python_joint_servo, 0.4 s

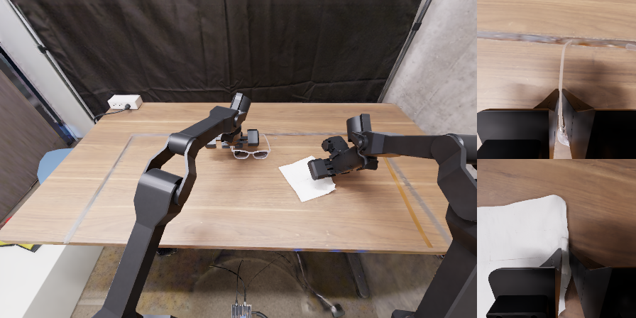R joints -6 117 77 -25 -10 -19, 466 -266 20, 43 13 -89, 27 -96 -2, 6. L joints -22 147 129 -43 -14 -21, 582 65 37, 54 5 -84, 6 -100 -2, 1. Camera 28 23 540, 69 2 -73, 2 -100 -1
right.servo_j([-0.098, 2.038, 1.341, -0.437, -0.173, -0.326])
right.gripper.move(0.006)
left.servo_j([-0.378, 2.560, 2.254, -0.744, -0.247, -0.369])
left.gripper.move(0.001)

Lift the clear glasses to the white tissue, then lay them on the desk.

right.servo_j([-0.097, 2.038, 1.338, -0.436, -0.173, -0.326])
right.gripper.move(0.000)
left.servo_j([-0.378, 2.562, 2.254, -0.743, -0.247, -0.370])
left.gripper.move(0.000)
